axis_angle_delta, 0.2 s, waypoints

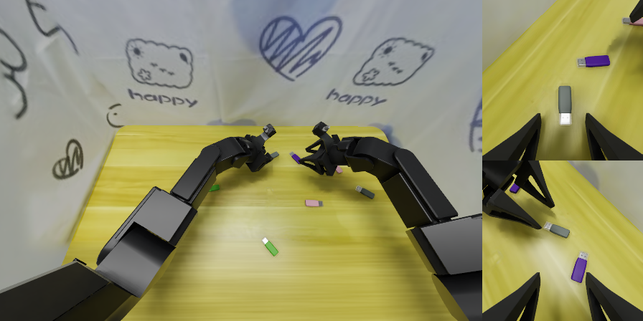R 533 -167 84, 38 60 -70, 84 -54 0, 48. L 564 -52 41, 40 -63 -67, -85 -53 0, 47. Base. Camera 218 24 593, 50 1 -87, 2 -100 0

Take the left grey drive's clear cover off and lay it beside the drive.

right position: 0.0 -0.2 -0.1; rotation: -0.96 0.03 -0.26 0.2; gripper: 4.8
left position: 0.0 -0.1 0.1; gripper: 4.8
base: 0.0 0.0 0.0
